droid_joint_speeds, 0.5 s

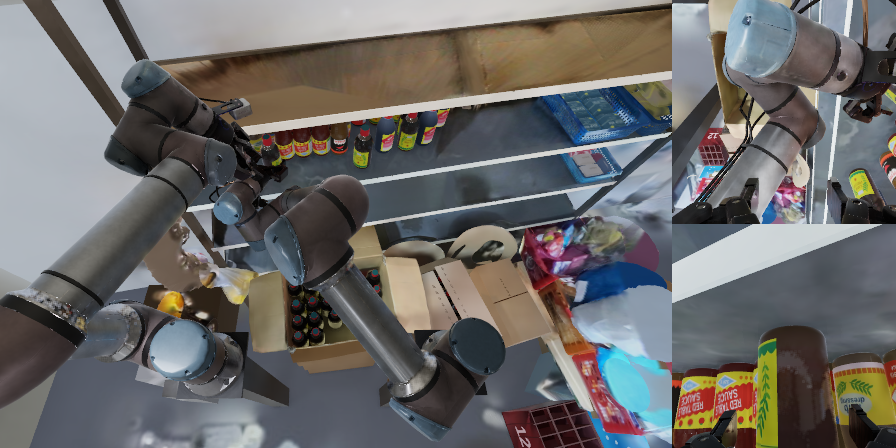R joints 135 -32 83 -191 -143 34, 626 195 74, 89 -25 -38, 27 96 0, 87. L joints 70 -105 116 -116 -116 61, 411 175 303, 6 -50 -87, 99 12 0, 58. Camera -144 -10 980, 50 -1 -87, -1 -100 0

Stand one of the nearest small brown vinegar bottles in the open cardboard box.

[-0.01, 0.00, 0.00, -0.02, 0.02, -0.03, 0.46, 0.00, 0.00, 0.00, 0.00, 0.00, 0.00, 0.33]
